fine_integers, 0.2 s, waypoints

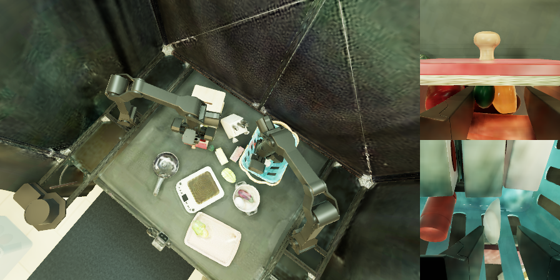R 189 -120 74, -17 13 -98, -96 -23 14, 26. L 102 151 68, -22 -8 -97, -34 94 0, 39. Camera -68 -57 971, 22 15 -96, 58 -82 0
18927,-12016,7437,24361,-19457,-3304,2597,10231,15104,6816,4950,-28707,625,3855

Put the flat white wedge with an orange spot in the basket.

18826,-11942,7461,24400,-19413,-3304,2166,10136,15039,6585,4943,-28705,627,3802
